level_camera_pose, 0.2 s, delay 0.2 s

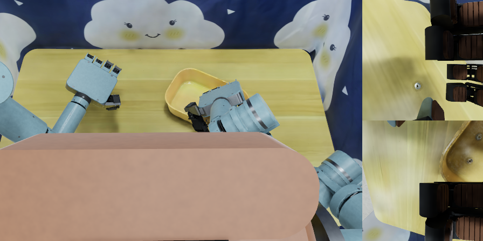R 119 752 353, 31 76 -57, -47 -40 -79, 144, tips -78 -43 124, -125 -203 92, -100 -217 86, -14 -81 61, 5 -92 53. L -212 768 487, -31 94 16, 2 -16 99, 20, tips -72 82 100, -70 109 105, -48 122 106, -12 82 61, 8 92 53. Camera 846, 1 90 44, 100 -1 0
R530688338531576443453460421144t500500500i500500500m500500500r500500500l500500500 L447692372469594516502484599020t500500500i500500500m500500500r500500500l500500500

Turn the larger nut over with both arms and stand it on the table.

R530690338531576442454459421145i500500499 L447692372469594516502484599022
